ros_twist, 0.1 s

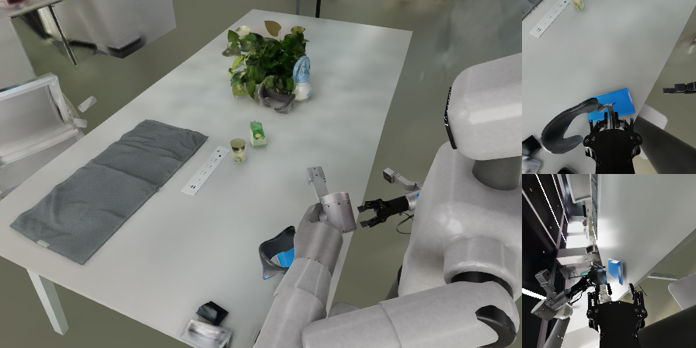R 191 -194 90, 81 51 -29, -25 -15 -96, 70. L 314 -32 130, 27 -40 -88, -83 -56 0, 16. Camera 201 592 926, 29 -68 -68, -92 -39 0

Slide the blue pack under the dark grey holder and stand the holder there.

right_twist: {linear: {x: 0.000, y: 0.000, z: 0.000}, angular: {x: 0.00, y: 0.00, z: 0.00}}
right_gripper: {position: 0.070}
left_twist: {linear: {x: -0.014, y: -0.014, z: -0.011}, angular: {x: 0.01, y: 0.03, z: -0.02}}
left_gripper: {position: 0.000}
